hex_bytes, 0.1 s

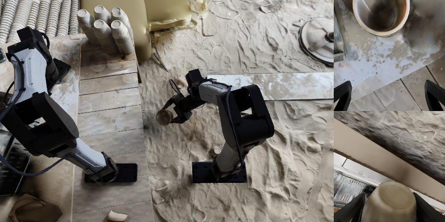R 3 784 233, -74 63 -23, 55 37 -75, 59. L -425 683 328, -31 95 5, 40 9 91, 93. Camera 1294, 0 95 30, 100 0 0

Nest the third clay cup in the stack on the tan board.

8008008008008008006E87468167D27FB80E85D0AE
